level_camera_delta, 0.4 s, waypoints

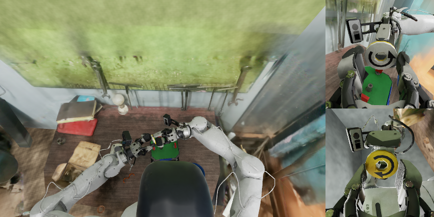R -17 955 345, -97 7 -24, 15 94 -31, 51. L -36 955 339, 85 -20 48, 40 -34 -85, 51. Camera 1211, 2 87 49, 100 -2 0

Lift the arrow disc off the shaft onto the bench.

R500500500500500500523 L500500500500500500460
